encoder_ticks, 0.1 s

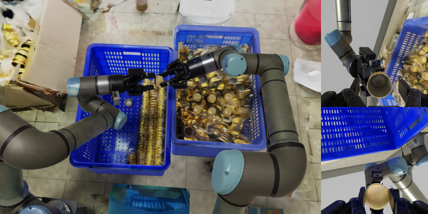R joints 92 -57 70 -56 -25 -124, 580 0 582, -35 89 -28, -92 -28 26, 42. L joints 63 -58 108 -220 -138 -96, 567 36 587, 25 -96 -14, -28 6 -96, 68. Camera 132 -45 1550, 33 4 -94, 11 -99 0
3098,1395,2850,1409,1767,637,42,2766,1388,3277,-450,481,952,68

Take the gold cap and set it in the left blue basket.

3111,1388,2858,1388,1776,658,1,2766,1388,3277,-450,481,952,68
